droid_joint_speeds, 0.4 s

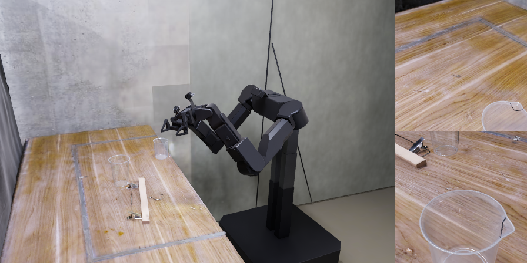R joints -38 8 11 -99 -30 10 61, 684 -89 120, 82 51 -27, 53 -85 -1, 99. L joints 61 -16 -21 92 49 -4 -67, 700 78 256, 73 -63 -26, -65 -76 0, 99. Torso joints 120. Base. Camera 1255 1649 790, -36 -87 -34, -92 39 0

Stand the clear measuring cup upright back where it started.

[0.00, 0.01, -0.01, -0.02, -0.01, 0.00, 0.00, 0.00, 0.00, 0.00, 0.00, 0.00, 0.00, 0.00, 0.00, 0.00, 0.000, 0.000, 0.000, 0.000]
